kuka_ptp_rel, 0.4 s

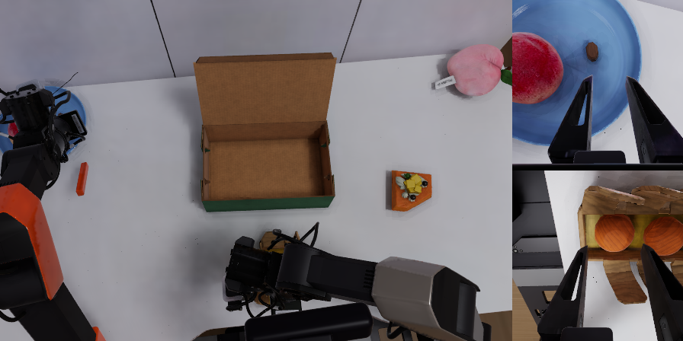R joints 69 118 -96 62 0 -19, 129 2 57, -1 8 -100, 100 -3 -1, 42. L joints 6 119 -85 8 5 -6, 515 409 81, 67 18 -72, 26 -97 0, 27. Camera 74 50 870, 34 -4 -94, -11 -99 0

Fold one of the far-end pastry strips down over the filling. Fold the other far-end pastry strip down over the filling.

R: PTP_REL {A1 -3.50, A2 -7.32, A3 -3.72, A4 4.31, A5 6.04, A6 -2.10}
R: GRIP(32.8)
L: PTP_REL {A1 -1.66, A2 -12.21, A3 20.70, A4 -6.04, A5 -13.23, A6 14.11}
L: GRIP(21.2)
